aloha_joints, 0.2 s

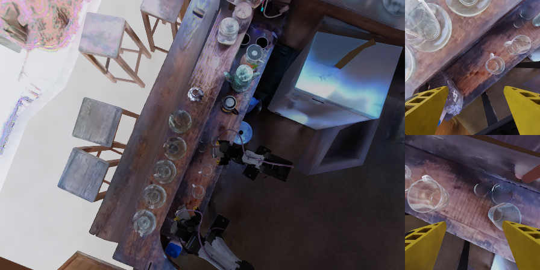R joints 9 79 10 10 -12 -20, 225 -170 105, 46 29 -84, 53 -85 0, 94. L joints 1 56 39 -52 13 28, 208 207 241, 35 -22 -91, -51 -86 1, 94. Camera 321 -142 1590, 3 -5 -100, -85 -52 0
[0.013, 0.983, 0.688, -0.914, 0.220, 0.497, 0.99, 0.157, 1.380, 0.175, 0.169, -0.211, -0.346, 0.99]

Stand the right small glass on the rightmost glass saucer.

[0.013, 0.983, 0.688, -0.914, 0.220, 0.497, 1.00, -0.116, 1.377, 0.163, 0.181, -0.444, -0.625, 0.95]
